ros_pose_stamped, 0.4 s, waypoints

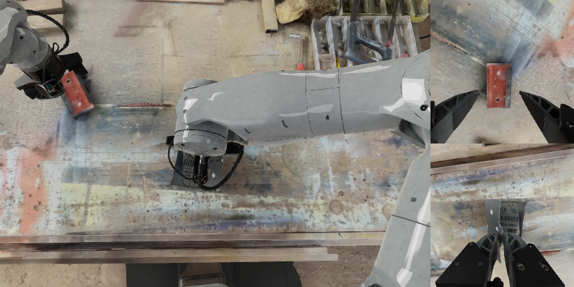R 314 -33 115, 0 0 -100, 21 98 0, 8. L 517 301 59, 0 0 -100, -42 91 1, 78. Camera 150 -29 839, 25 -3 -97, -8 -100 2
right_pose: {position: {x: 0.3141, y: -0.0331, z: 0.1146}, orientation: {x: 0.106, y: 0.994, z: 0.000, w: 0.000}}
right_gripper: {position: 0.0078}
left_pose: {position: {x: 0.5173, y: 0.3009, z: 0.0594}, orientation: {x: 0.215, y: -0.977, z: -0.002, w: 0.001}}
left_gripper: {position: 0.0782}

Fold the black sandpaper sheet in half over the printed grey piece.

right_pose: {position: {x: 0.3193, y: -0.0089, z: 0.1022}, orientation: {x: 0.107, y: 0.994, z: 0.002, w: 0.000}}
right_gripper: {position: 0.0000}
left_pose: {position: {x: 0.5172, y: 0.3007, z: 0.0595}, orientation: {x: 0.215, y: -0.977, z: -0.002, w: 0.000}}
left_gripper: {position: 0.0785}
